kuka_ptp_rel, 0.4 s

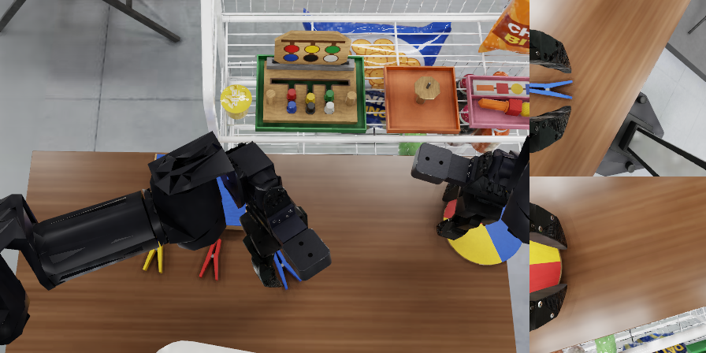R joints -81 -63 109 -102 -34 45 37, 412 -328 25, 4 13 -99, 96 -29 0, 49. L joints -58 22 -80 -96 -10 12 -85, 299 -58 88, -37 -21 -91, -51 86 0, 46. Camera 148 -12 1070, 31 0 -95, -2 -100 0

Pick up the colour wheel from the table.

R: PTP_REL {A1 -1.68, A2 -4.73, A3 0.76, A4 -4.24, A5 2.59, A6 -0.95, A7 0.38}
R: GRIP(30.4)
L: GRIP(46.4)
